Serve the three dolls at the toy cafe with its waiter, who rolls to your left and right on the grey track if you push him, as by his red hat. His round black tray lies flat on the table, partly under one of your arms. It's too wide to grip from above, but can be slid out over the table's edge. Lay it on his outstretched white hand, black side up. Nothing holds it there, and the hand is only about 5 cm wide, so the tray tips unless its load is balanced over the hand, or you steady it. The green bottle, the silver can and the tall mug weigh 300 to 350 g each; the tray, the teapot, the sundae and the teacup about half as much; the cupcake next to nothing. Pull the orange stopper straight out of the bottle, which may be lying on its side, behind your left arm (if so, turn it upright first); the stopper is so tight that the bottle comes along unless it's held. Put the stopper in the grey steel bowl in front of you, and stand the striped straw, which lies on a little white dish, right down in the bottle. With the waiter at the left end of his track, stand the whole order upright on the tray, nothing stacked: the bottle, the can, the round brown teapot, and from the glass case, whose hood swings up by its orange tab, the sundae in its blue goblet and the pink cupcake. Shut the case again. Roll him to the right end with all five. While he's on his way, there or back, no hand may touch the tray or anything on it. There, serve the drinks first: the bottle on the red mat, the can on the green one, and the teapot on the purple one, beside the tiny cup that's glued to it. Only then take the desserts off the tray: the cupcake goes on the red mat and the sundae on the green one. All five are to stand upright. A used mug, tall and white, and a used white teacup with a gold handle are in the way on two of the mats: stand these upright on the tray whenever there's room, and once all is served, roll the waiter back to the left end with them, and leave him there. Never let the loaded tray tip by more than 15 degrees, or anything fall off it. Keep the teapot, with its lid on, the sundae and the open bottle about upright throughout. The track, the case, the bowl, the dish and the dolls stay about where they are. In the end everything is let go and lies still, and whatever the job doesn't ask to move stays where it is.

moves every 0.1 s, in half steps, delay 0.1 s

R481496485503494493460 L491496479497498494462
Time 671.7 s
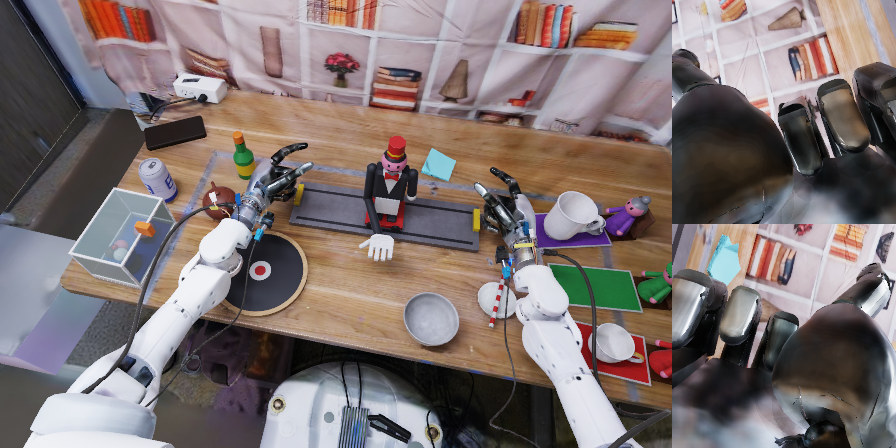C557 R580686401440459569446457428094e594661252 L482683413595482524486544589094e419660280

R461492472504488487460 L481494458492496489462
R429488450508478476460 L466496424485494482488
R409486435511470470460 L456496400482494476500
R393486426513464464467 L451500378480492473500
R386486421514462459487 L447504369475490471500
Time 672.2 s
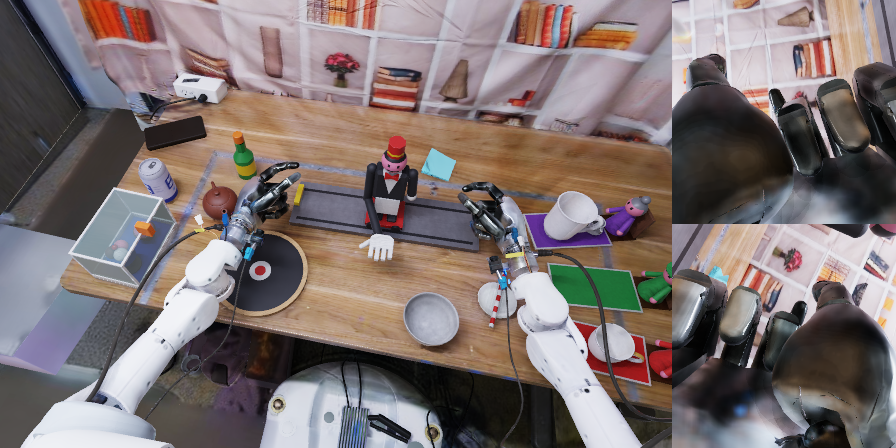C557 R565683391423468555452472417007e598659247 L475679399590470531489555583054e412659264

R380484421516460457500 L445510365473488472500
R377486424516460457500 L445514365473488472500
R376488430517460455500 L445522365471486472500
R374492433519458453500 L443526367470486474500
R372494443521458452500 L443536369468484475500
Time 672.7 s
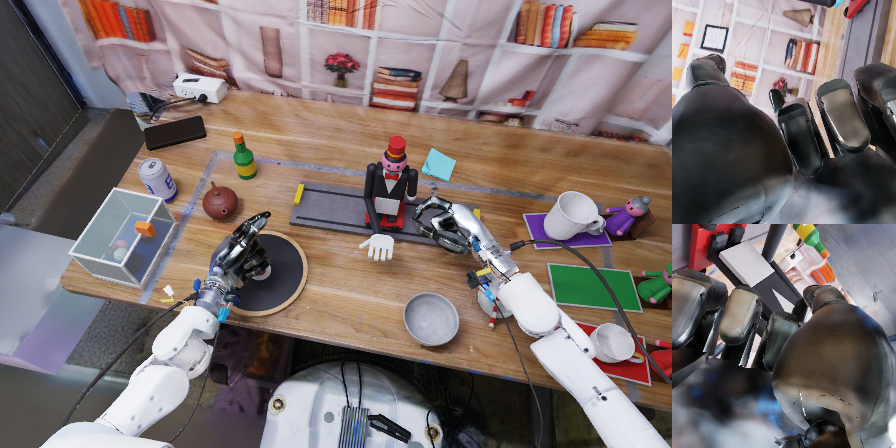C557 R539681374403496525475497403000e606654244 L462681371577457547497572569054e402652235

R371494449523458452500 L443546371468482475500
R371500463525458452500 L446560377466482477500
R372506473527460451500 L449568380467482481500
R373516493529462451500 L452574386465480483500
R373522504531462453500 L452578390465480481500
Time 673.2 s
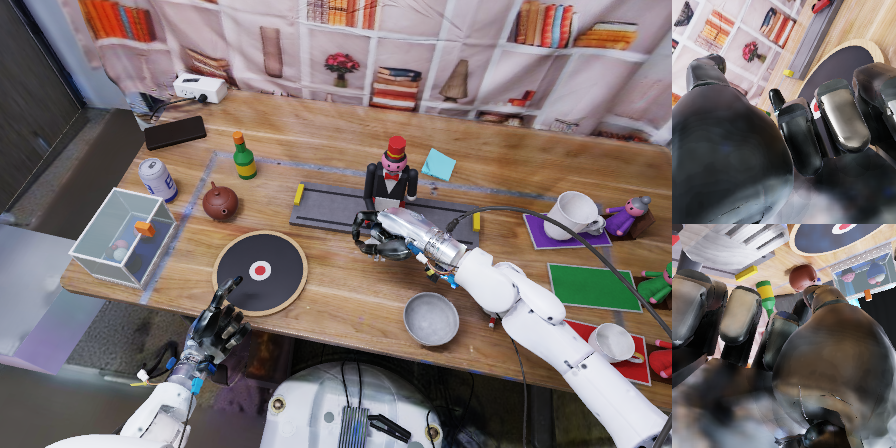C557 R505685362411544492519521404000e605652257 L448695339557460572506589545054e401635209

R380532523533462452500 L455580394465482481500
R388544532533464452500 L455580396465482483500
R388546536535464452500 L469586432476488490500
R386548534535464450500 L483590468487494496500
R405564527526470459500 L499564516
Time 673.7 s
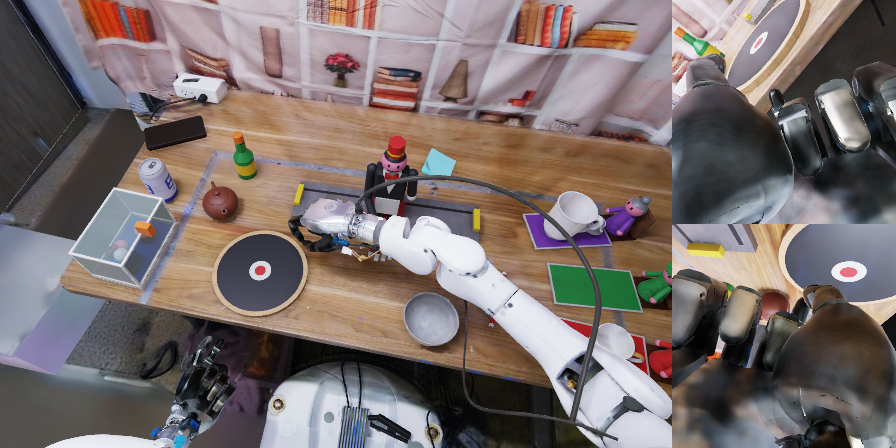C557 R477697369443581488559530425000e589650281 L438715317541474587514596522054e404627199

R426580520520476471500 L509536545
R467586511509488482500 L508510539
R492574499501496494500 L505502517
R504542499
R504518497
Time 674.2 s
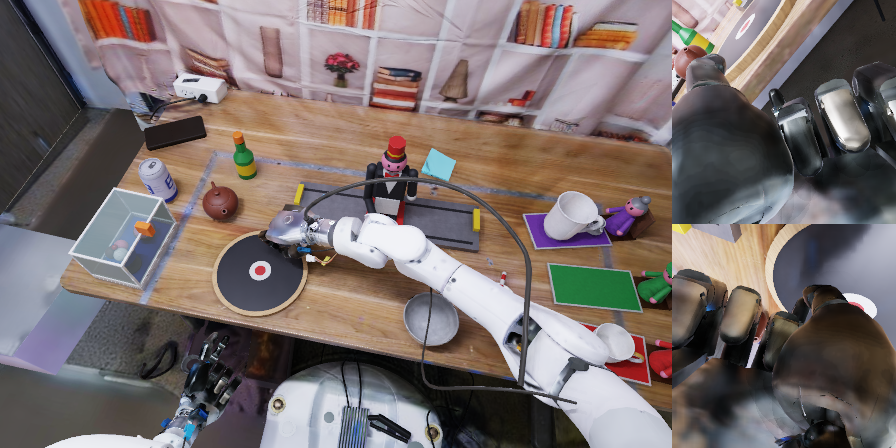C557 R465713372459591492573527437000e574646293 L438722322540475588514597521054e406634203

hold
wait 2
R498530502
R499558506
R504550501
R504522499
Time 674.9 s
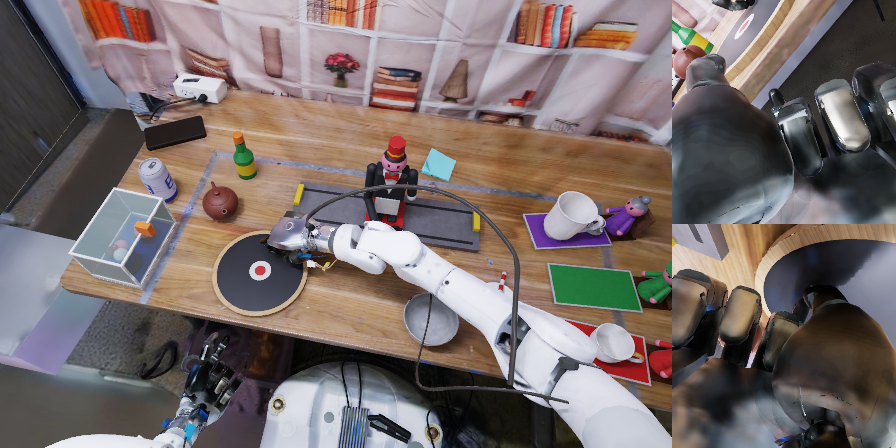C557 R465719373459591492573528437000e571646293 L439722323540475588515597521054e406635203

R500500500500500500500
R500500500
hold
hold
hold
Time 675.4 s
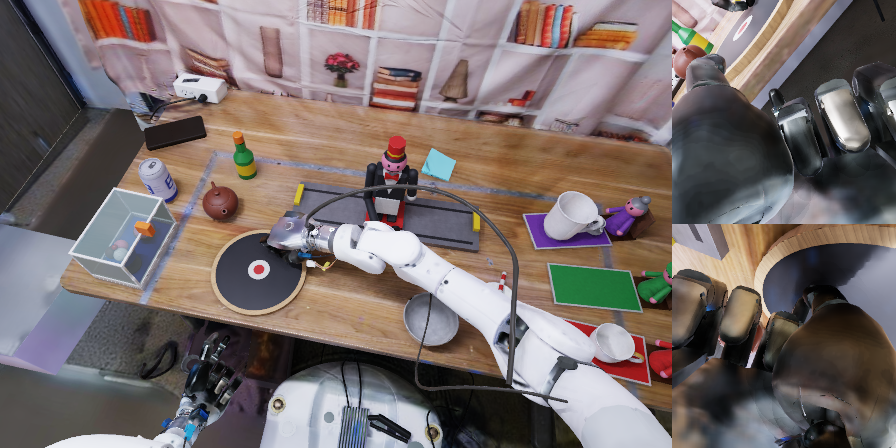C557 R465719373458591492573528437000e571646294 L439722323540475588515597521054e406635203

hold
R500484500
R500468500
R501454504500502498500
R504450510
R502482510
R501516508
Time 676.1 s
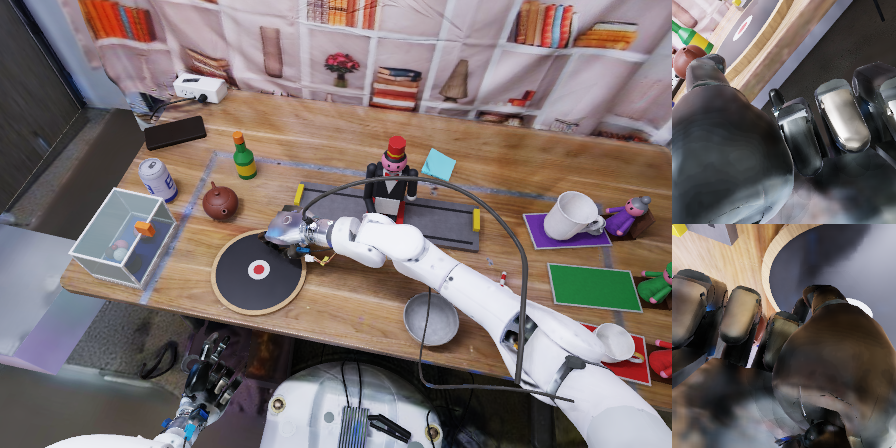C557 R465713373460591491573526437000e573646294 L439722323540475588515597521054e406635203

R504524501
R502512498
hold
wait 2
R498524500498500498500
R498550502
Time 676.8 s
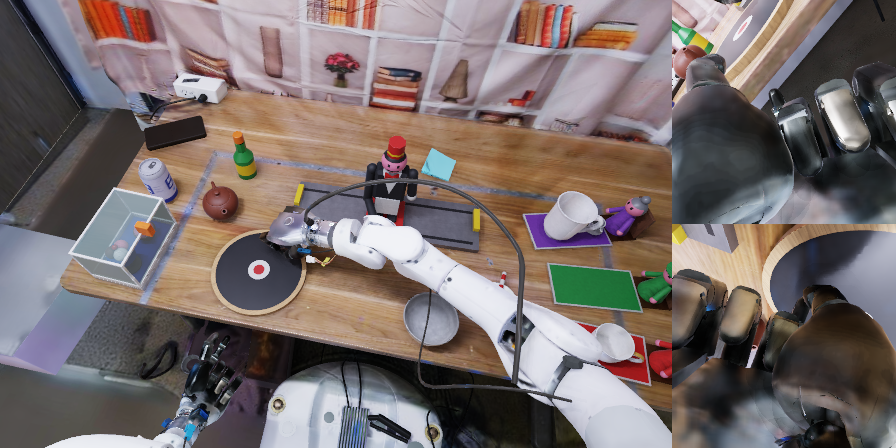C557 R465716374459591492573526437000e572646294 L439722323540475588515597521054e406635203

R500540500
R504518499
R507516495
R509516495
R509516495
R507516495
R507516483
R508516472
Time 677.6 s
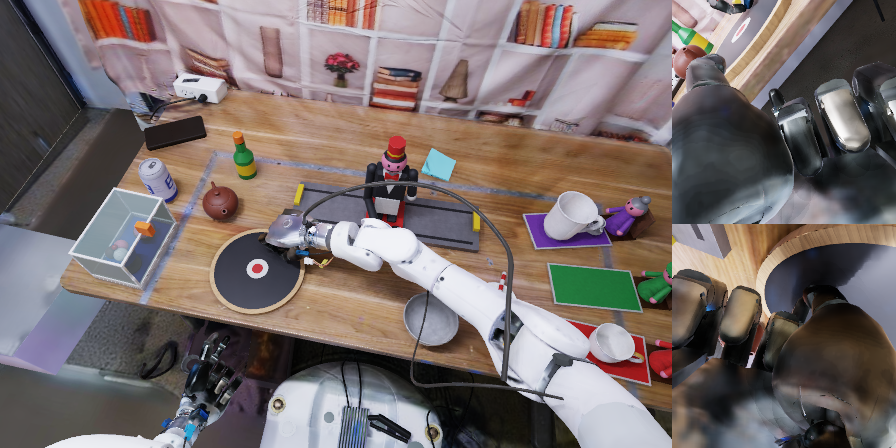C557 R464719374459591492572527437000e569646294 L439722322540475588515597521054e406635203

R507516452
R505516439
R500516425
R500516419
R499516415
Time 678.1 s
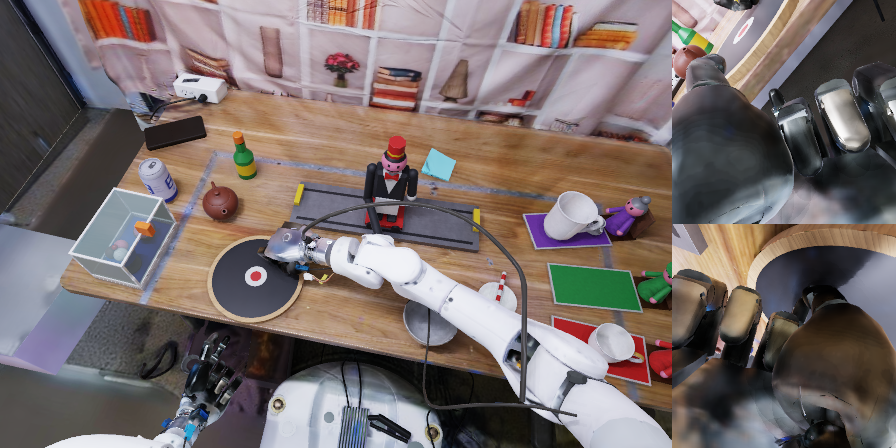C557 R464719365459591493572527436000e575650288 L439722322540475588515597521054e406635203

R501516415
R501516439
R500516445
R502514447
R502514445
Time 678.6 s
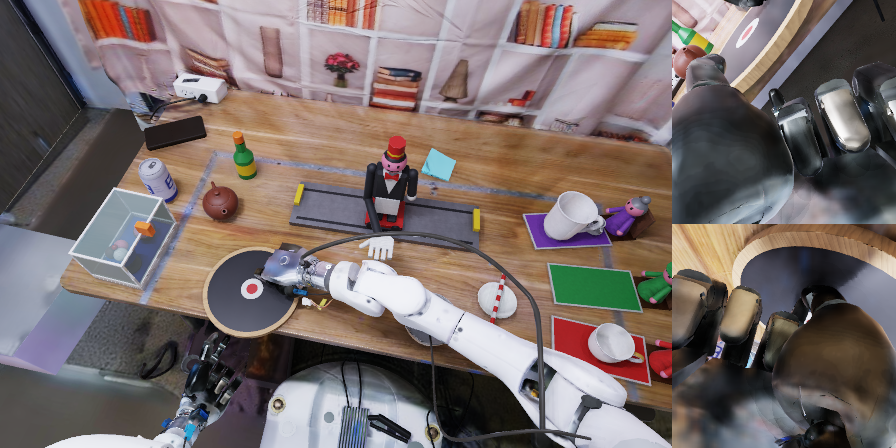C557 R464719352459591493572527436000e581655280 L439722322540475588515597521054e406635203

R501514455
R502514461
R501514465
R501514467
R501514469
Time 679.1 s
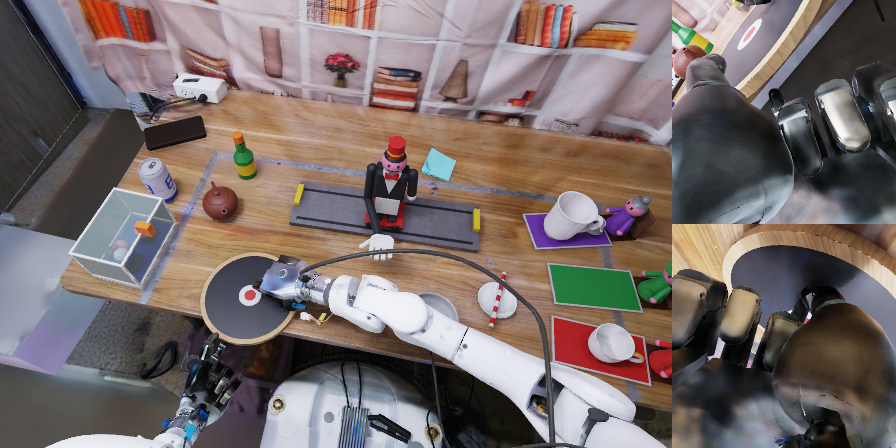C557 R463719345459591492572527436000e583656276 L439722322540475588515597521054e406635203

R503514469
R503514469
R502514471
R503514479
R503514483
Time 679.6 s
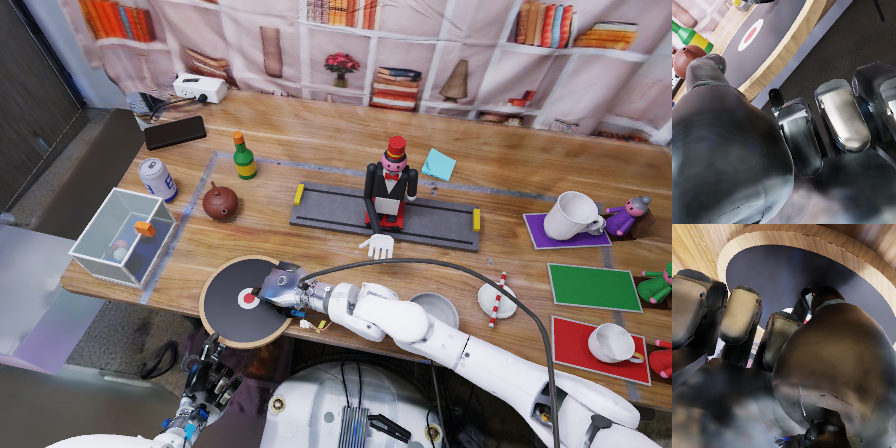C557 R463719342459591492572527436000e584657274 L439722322540475588515597521054e406635203

R504514485
R504514485
R504514485
R502514488
R502514488
R502512488
R502512488
R502512488
R502512488
R502512488
R502512488
R502512488
R502512490
R502494490 L496502503
R502474488 L491506505
R499452516 L493504505
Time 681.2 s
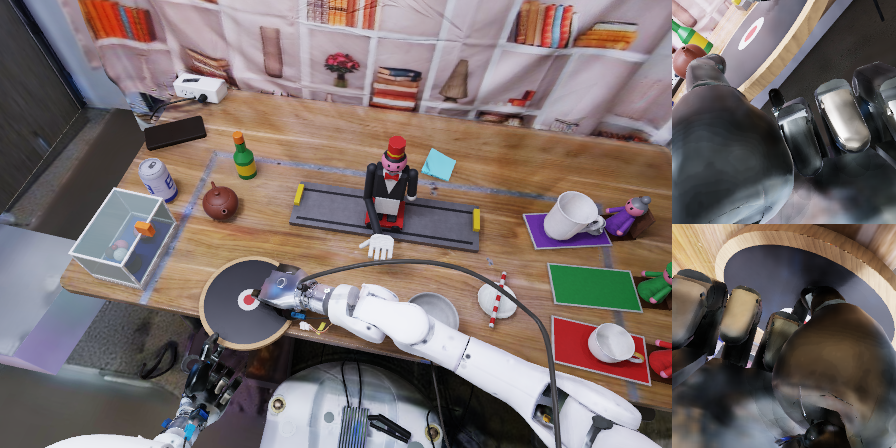C557 R464719340460591491573525436000e584657275 L438722323540475588515597521054e406635203

R490434552 L495500505
R486442593507502503500
R485464610507502503500
R492500578
R497520547
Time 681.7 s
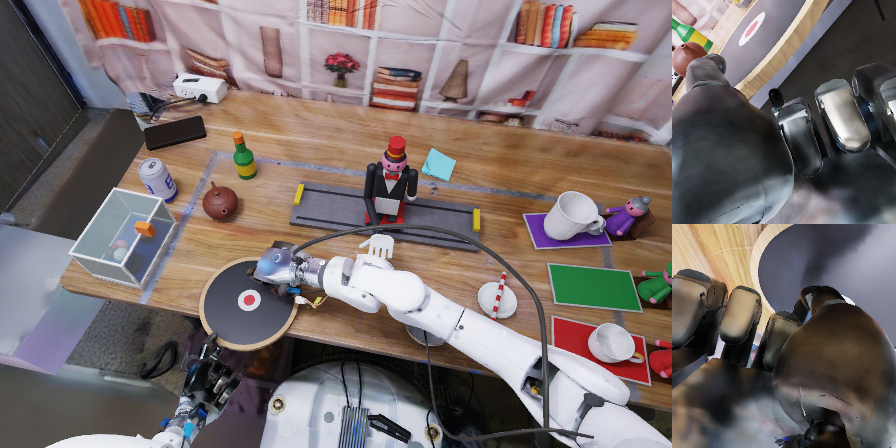C557 R461712351460591490573525437000e581654282 L438723323540475588515597521054e406635203

R499518518
R499502508
R498488510
R498486510
R496486511
R496488511
R497488509
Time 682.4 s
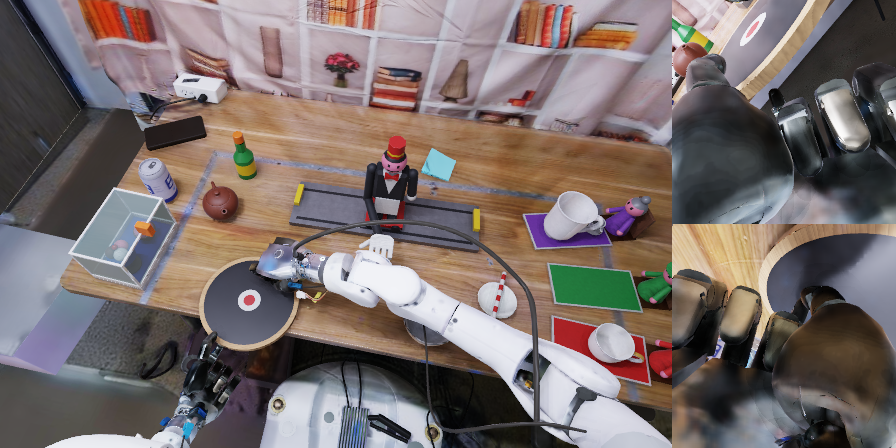C557 R461716354460591490573525437000e579653283 L437723323540475588515597521054e406635204

R501494506
R501496504
hold
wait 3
R500522498
R501542496
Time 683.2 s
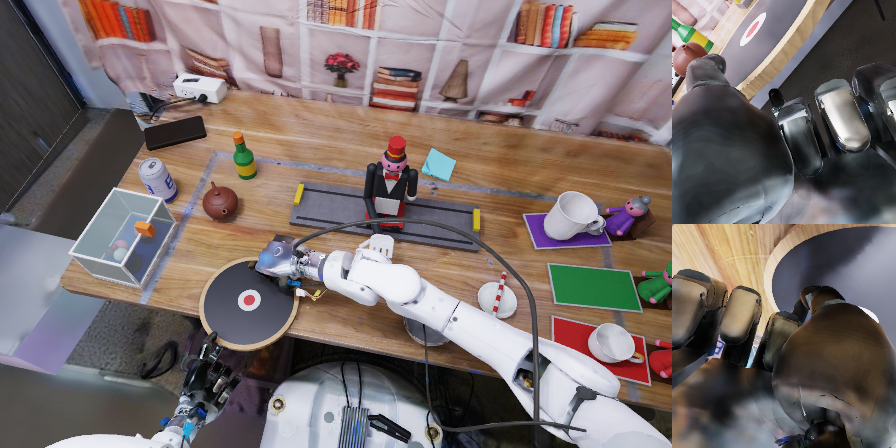C557 R461715356460591492573526437000e578653284 L437723323540475588515597521054e406635204

R503548491
R500530490
R499514492
R503514491
R503514491
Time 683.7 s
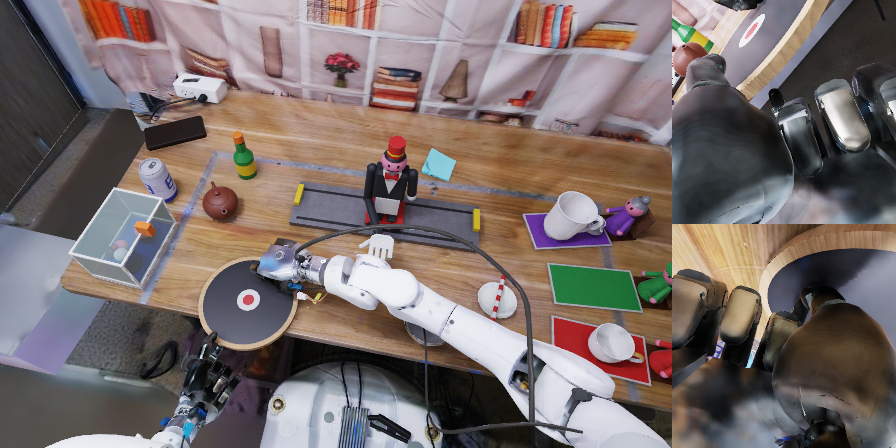C557 R461719356459591492572527437000e577654283 L437723323540475588515597521054e406635204

R503512491
R503512491
R502512490
R502512488
R501512482
R503512477
R502512471
R501512469
R501512469
R501512469
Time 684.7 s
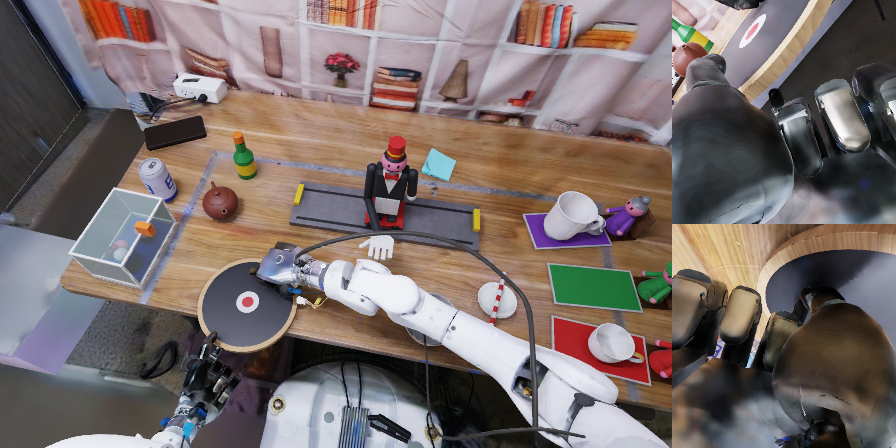C557 R461719353459591493572528436000e578655281 L437723323540475588515597521054e406635204

R500512474
R500512474
R500512472
R500512474
R500512476
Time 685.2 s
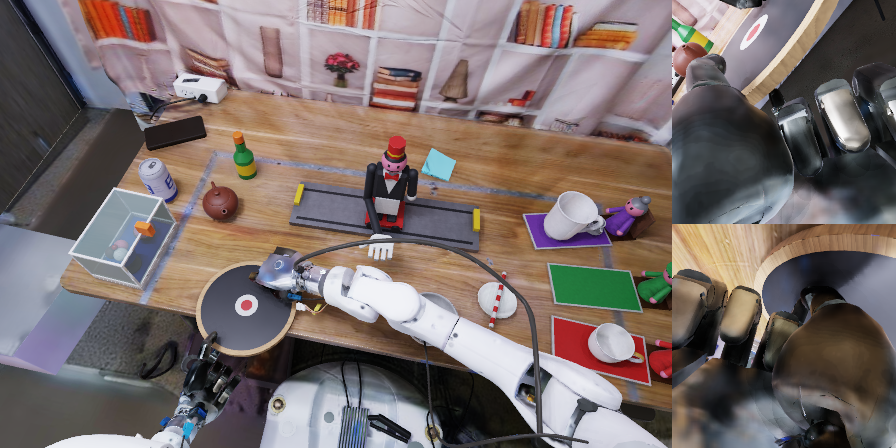C557 R461719351459591493572528436000e579655280 L437723323540475588515597521054e406635204

R502512473
R502512475
R501512482
R502512486
R502512486
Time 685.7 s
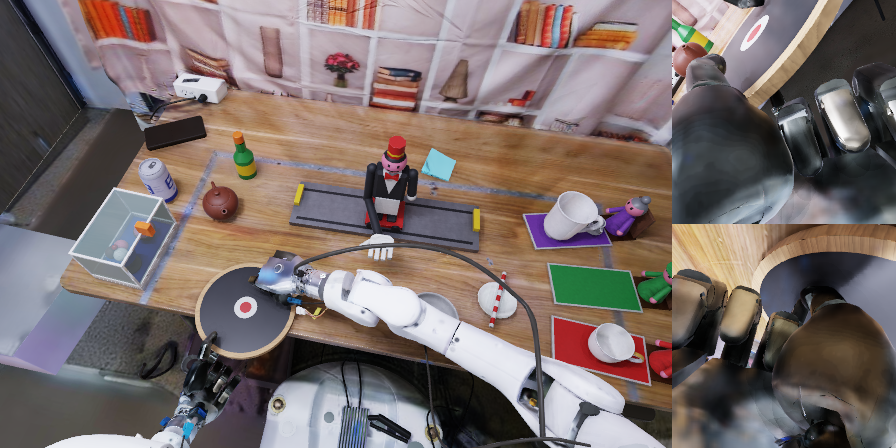C557 R461719349459591493572528436000e580656279 L437723323540475588515597521054e406635204

R502512486
R500512486
R500510488
R500510488
R500512488
R500512488
R502510488
R500510488
R500512488
R500490488 L500500500500498498460
R500468488 L500500500500498498460
R505430493 L502500500500500500471
R505394507 L502500500500500500487
R531378515503506508500 L502500500500500500491
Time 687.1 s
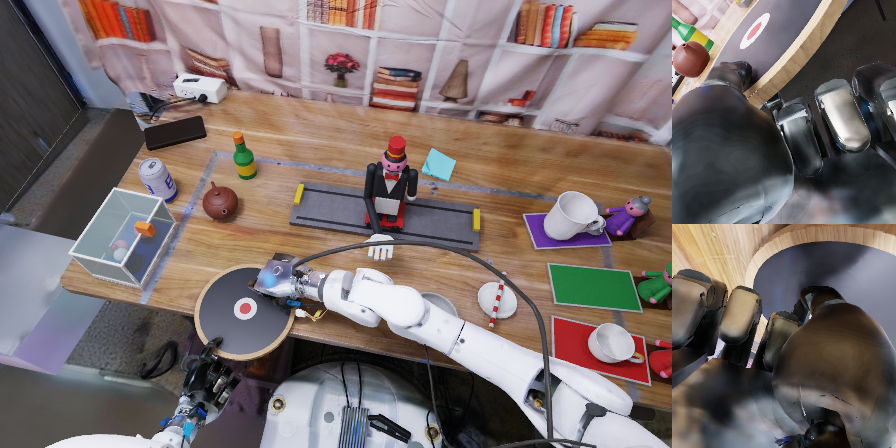C557 R462714345462592489574523436000e584655278 L437723323540475588515597521012e406635204

R555378518504510510500 L502500500500500500491
R581388516502514510500 L500500500500500500491
R589390512502516510500
R595394513502516510500 L500474500
R595394512502516512500 L500450500
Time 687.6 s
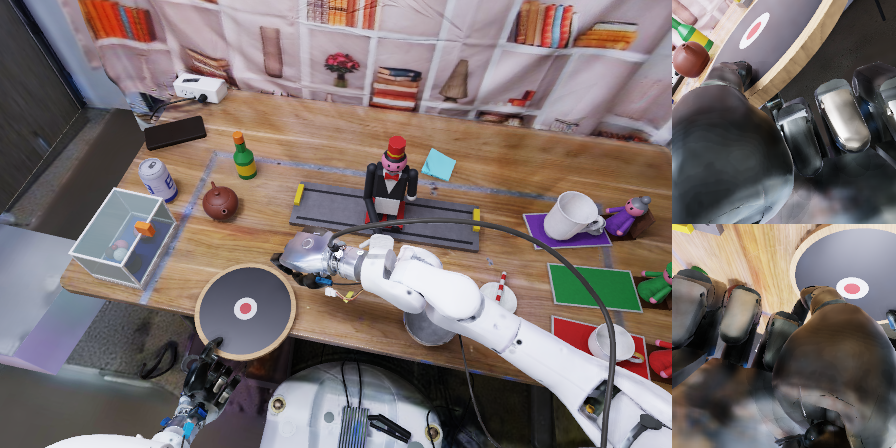C557 R476691346456589492567526430000e597651274 L437723323540475588515597521012e406635204

R601400515504518510500 L511418504
R605404512504518510500 L519400507500504500491
R611414511502518510500 L552404522502510498491
R615420512502520510500 L578418532502512500491
R623430513502520510500 L597428539502514500491
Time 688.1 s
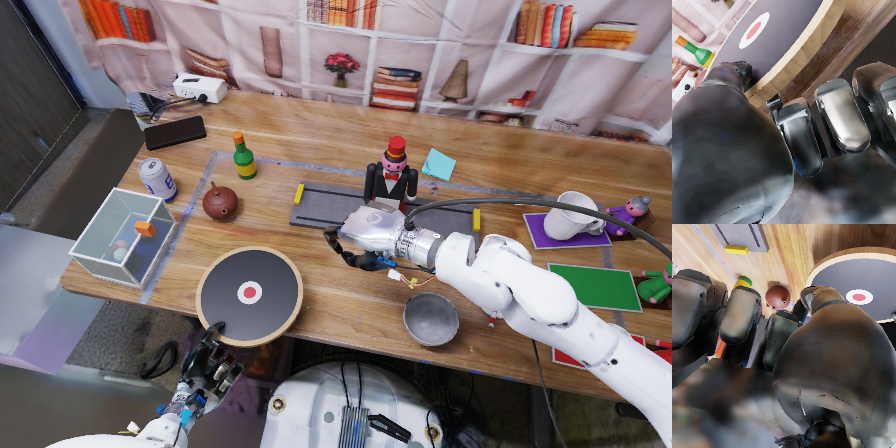C557 R503668346446584497552530420000e618637259 L444704326543476587515597519012e401627201

R625436511504520510500 L604430544504516497491
R631448510503522508500 L607436548504516497491
R630456506501520508500 L609442550504516497491
R630466504501520506500e516410410 L613450551504516497491
R634476505499520504500e488530397 L616456553504518497491
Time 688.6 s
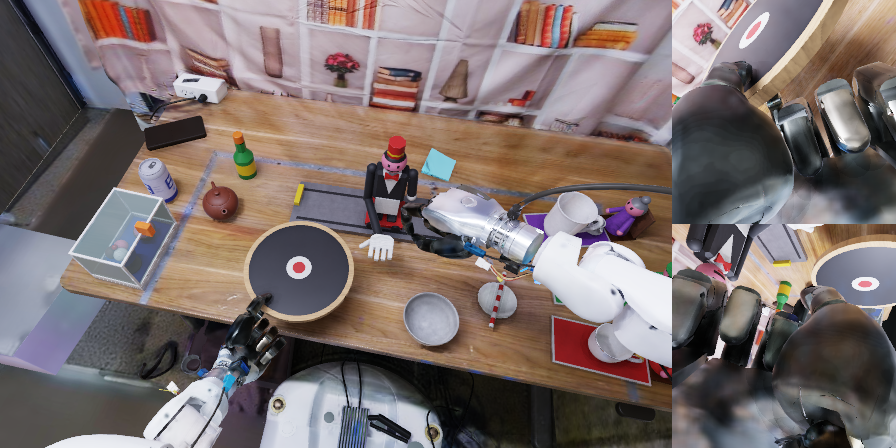C557 R531656347436577505535534413000e632611242 L466692335552476582517597517012e401634208

R638476501498522510500e472594387 L618468554504518497491
R659472508498528512500e469594390 L618474556504518497491
R641478510500526512500 L616482555504516497491
R597482509501518508500 L612484553504516497491
R541486504503508504500 L583500540504512497491
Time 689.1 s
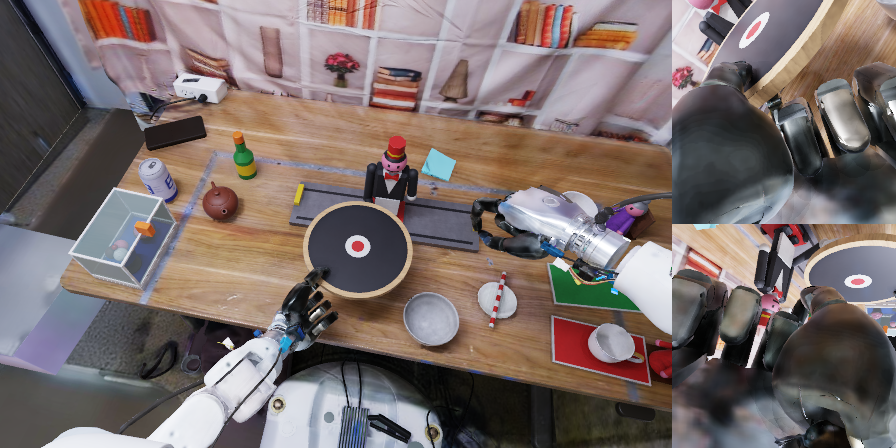C557 R560653348434574513519533408000e628622223 L496687348564476573520597514012e408653226

R515488506 L555514526504508497491
R501490504 L524516512
R501488504 L509504505
R501488504 L502496502
R501488504
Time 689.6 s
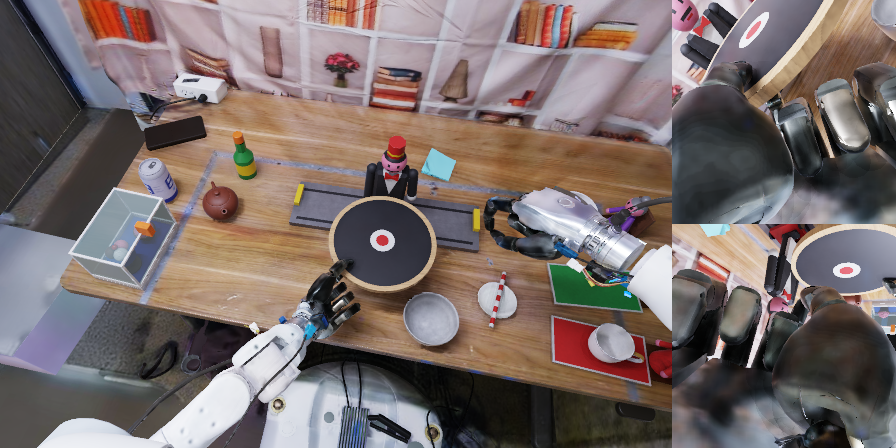C557 R563652348433573515516533407000e627623220 L506689352567475569521597515012e413659234

R498492502
R498494502
R500496502
hold
hold
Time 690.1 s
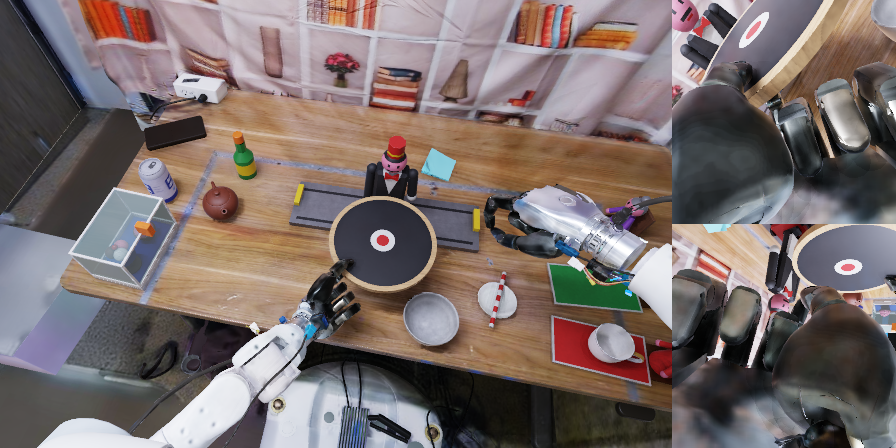C557 R563651348433573515516534408000e627623220 L506689352567474569521597515012e413659234

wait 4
L498504498492500499491
L497508496484500500491
L496508501490500502491
L497506505
L498512502
L498512500
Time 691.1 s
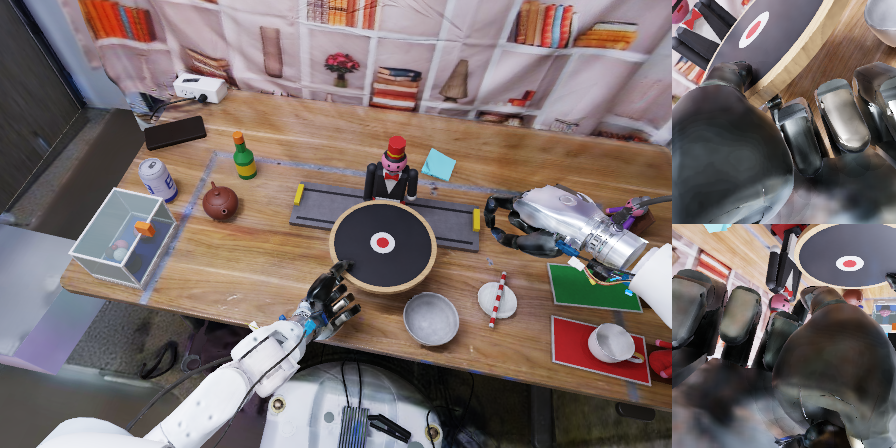C557 R563651348433573515516535408000e627623221 L506691352567479571522597508012e413659235

L498506500
hold
hold
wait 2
R493504519501498506500 L500502500500500500540
R484506539502496512500 L500502500500500500540
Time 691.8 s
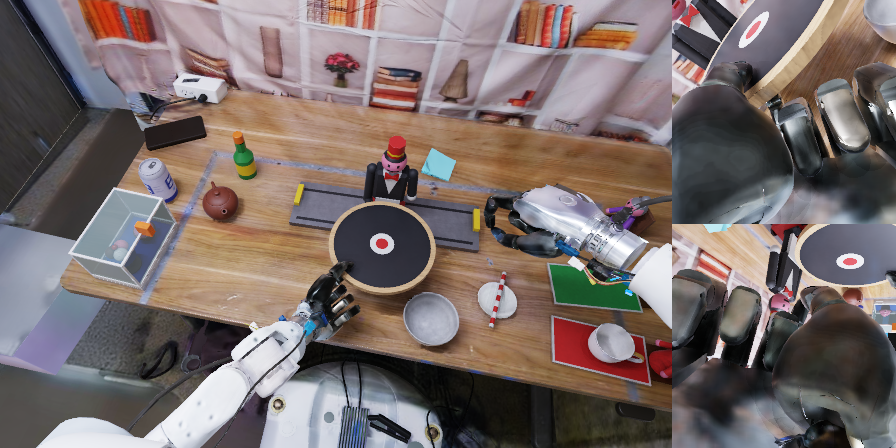C557 R563651349432572516516535408000e627623222 L505691352567479571522597508016e414659235

R474518567501492520500 L500502500500500500529
R465524584502490526500e496534604 L500502498500500500506
R464534605503490530500e470586622 L500502498
R448522619506488538500 L500504498
R443518626506486538500 L481504485
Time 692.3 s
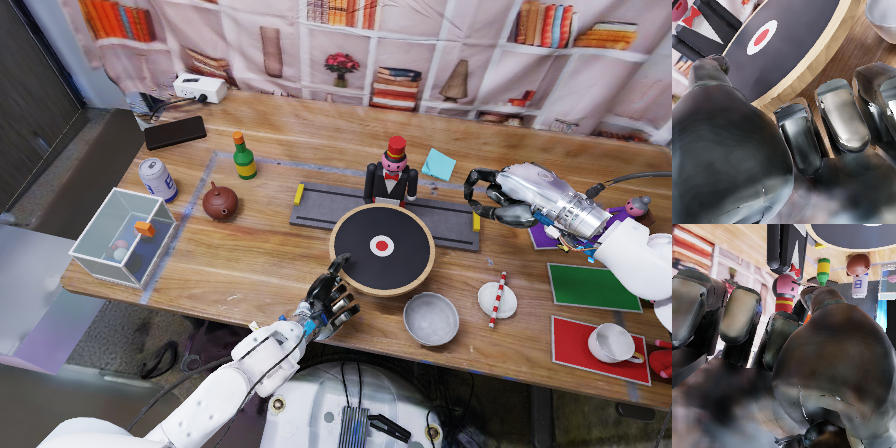C557 R556655368417555513513541410000e624630243 L506691352567479571522597509048e413659235

R443516628506486538500 L463502471
R450516619506488536500 L441502457
R458514606505492530500 L428502451501500504500
R472508565503496518500 L450504467
R472502541500496510500 L443496497515504518500
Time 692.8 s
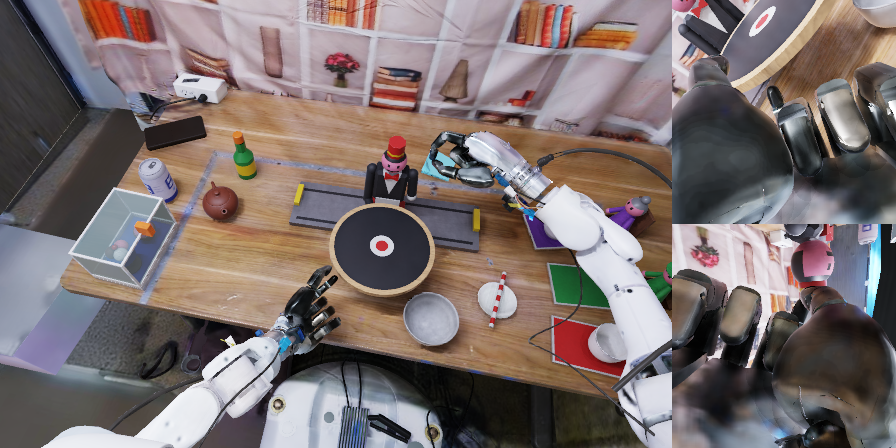C557 R545659395404528507508549413000e604642279 L495691345568479570521597509048e404650228

R466504532501496508500 L424480520531508530500
R473504520 L408476545539510542500
R489500508 L416478558542512546500
L420474569544512548500
R495504497 L420476571544512548500
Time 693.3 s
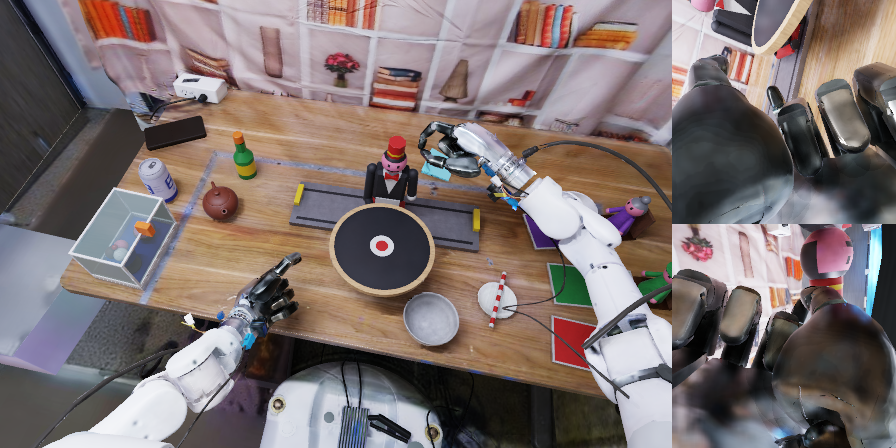C557 R541659400403524506507550414000e596638290 L477686353580482558493592538048e394641231

R495504497 L422478581542512550500
R495504497 L421482589541514552500
R496502499 L420486599535516553500
L418490610531516556500
L421494618527516557500
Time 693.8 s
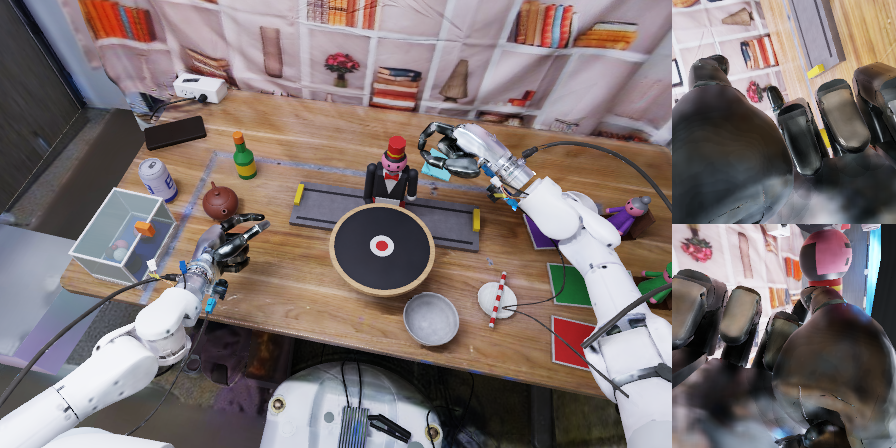C557 R541659400403523505507550414000e596638291 L459682373590505542465563569048e387635245

L424498623523516557500
L431506626517516556500
L435508628515516554500
L439508629511514555500
L439510631508512553500
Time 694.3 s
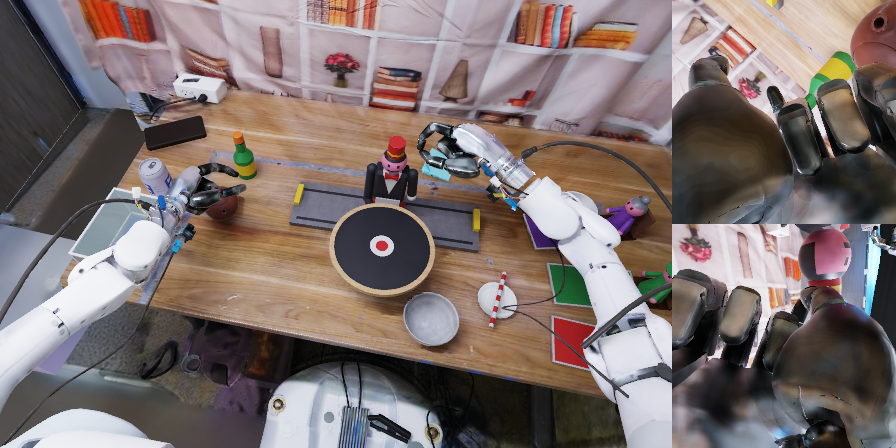C557 R541659400403523505508550414000e595638291 L442685402584544531454529584048e387632268

L442506633510512553500
L444506632510514551500
L456522610506510540500
L465538588507506529500
L494548552502504516500
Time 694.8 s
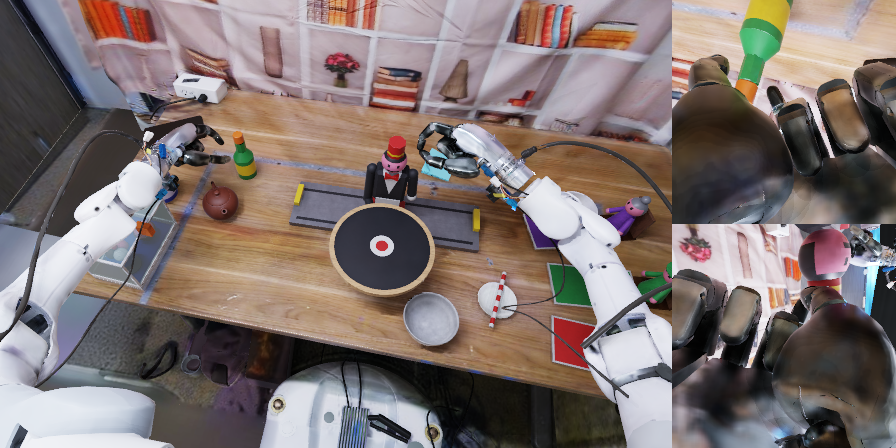C557 R541659400403524505508550414000e596638291 L428692430561575527457503590048e396634291

L512548526
L514524512
Re510496498 L505508503
Re510496498 L496496503
R502504498 L496496503
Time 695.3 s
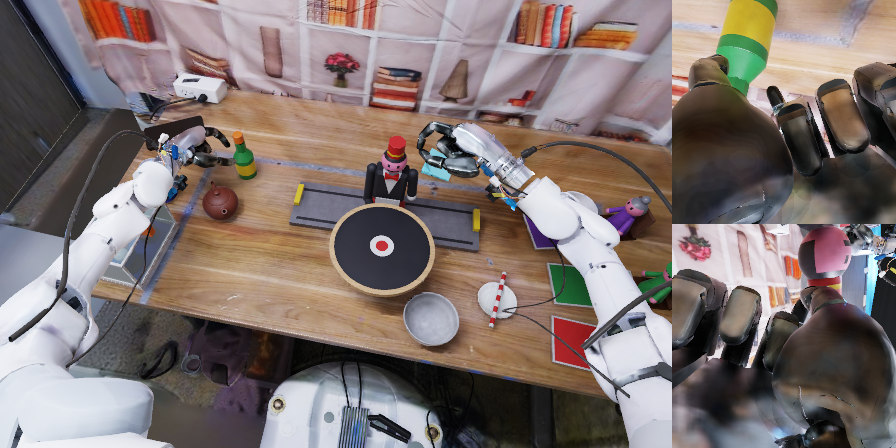C557 R540659400403523505508550414000e596638291 L429700434558577526458501591048e404637299

L498496502
hold
hold
hold
hold
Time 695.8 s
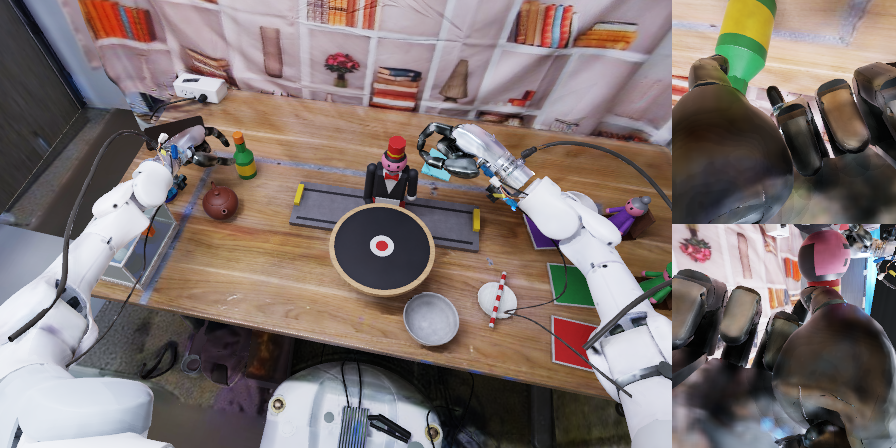C557 R540659400403524505508550414000e596638291 L429700435558578526458501591048e404636299

hold
hold
hold
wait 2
R488500502 L500500500500500500535
R476500504 L500500500500500500535
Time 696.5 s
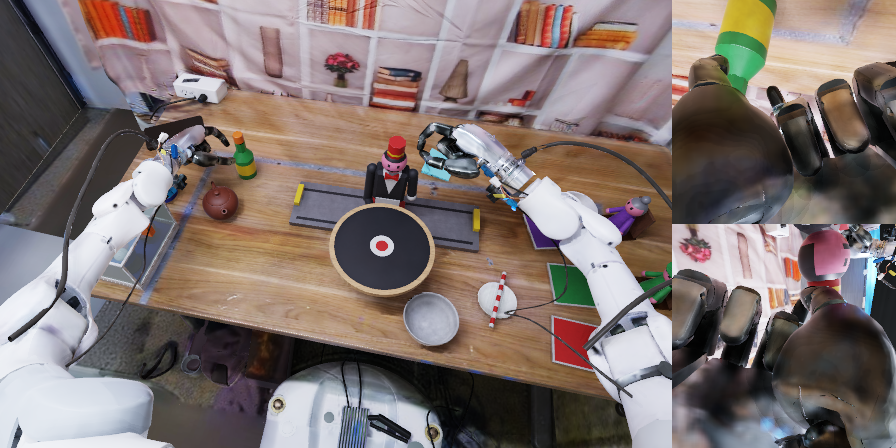C557 R540659400403524505508550414000e596638291 L429700435558577526458501591057e404637299

R468502503 L507512503500500500518
R468502501 L513522508
R468500501 L522530509
R468502503 L524530508
R462502504 L522530509
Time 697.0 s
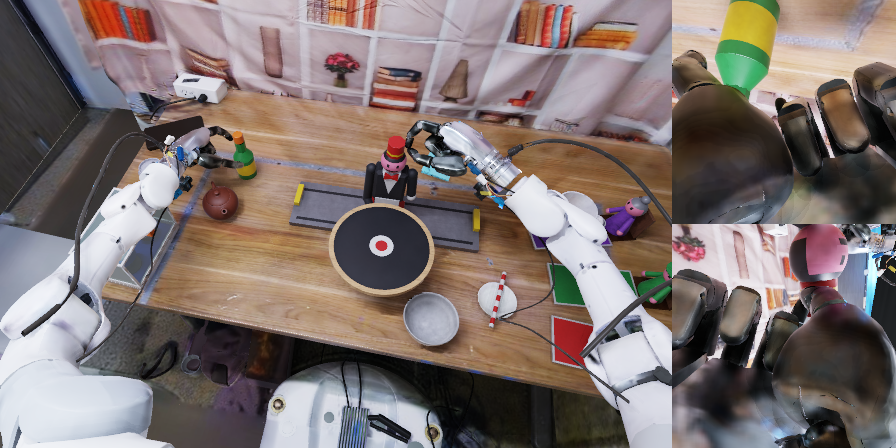C557 R534659401403524505508550414000e595640289 L432703436557577526458500591082e408638301

R452502505 L520530509
R440502507 L520530509
R431502509 L520528509
R418502509 L513518506
R408502506 L504508501
